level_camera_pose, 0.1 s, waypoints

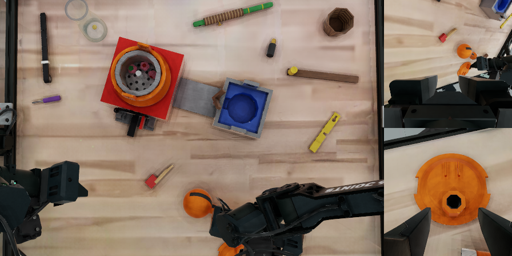R 113 818 -224, -17 77 -62, -96 0 27, 45. L -213 661 -90, 60 78 -21, 80 -56 22, 35. Camera 865, -1 100 4, 100 1 0
R528705194483577438404500527045 L447665227560578479580444522035

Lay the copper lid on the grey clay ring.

R527710190483577438403500526045 L447665227559578480580444521035
